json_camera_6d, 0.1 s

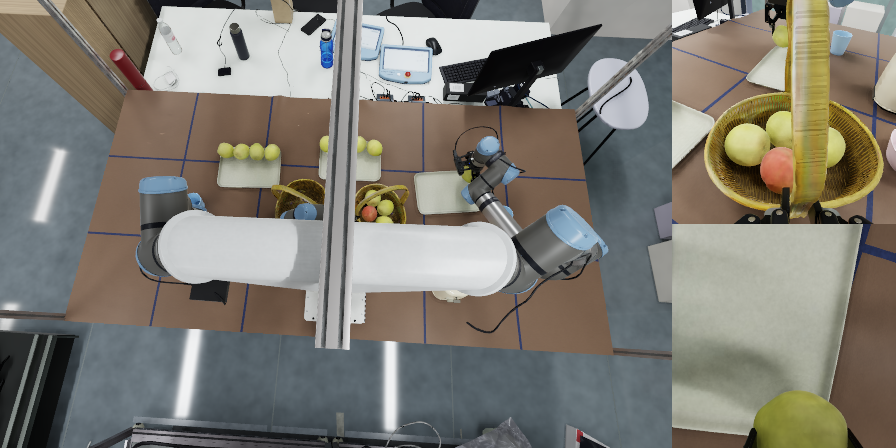R 635 -240 1655, 15 21 97, -22 -94 24, 76. L 89 -40 1535, 68 1 73, 35 87 -34, 22. Camera 1587, 0 -29 -96
{"right": {"position": [0.635, -0.240, 1.655], "rotation": [-0.964, 0.249, 0.095, -0.220, -0.945, 0.242], "gripper": 0.076}, "left": {"position": [0.089, -0.040, 1.535], "rotation": [0.643, -0.484, -0.594, 0.347, 0.875, -0.337], "gripper": 0.022}}

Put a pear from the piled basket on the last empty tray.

{"right": {"position": [0.650, -0.248, 1.660], "rotation": [-0.964, 0.245, 0.106, -0.213, -0.946, 0.244], "gripper": 0.037}, "left": {"position": [0.089, -0.039, 1.535], "rotation": [0.643, -0.484, -0.594, 0.347, 0.875, -0.337], "gripper": 0.000}}
